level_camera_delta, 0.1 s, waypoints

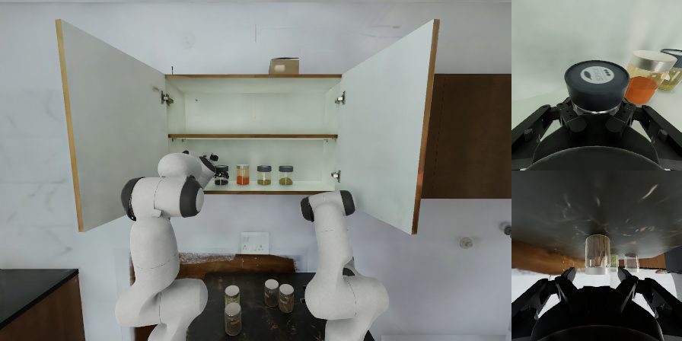R 253 804 1003, -85 41 34, -35 5 -94, 85. L -206 204 1216, 39 42 82, 91 -1 -42, 81. Camera 919, 0 14 99, 100 0 0

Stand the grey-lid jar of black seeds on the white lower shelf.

R501507501499500500501 L500495511501500501470
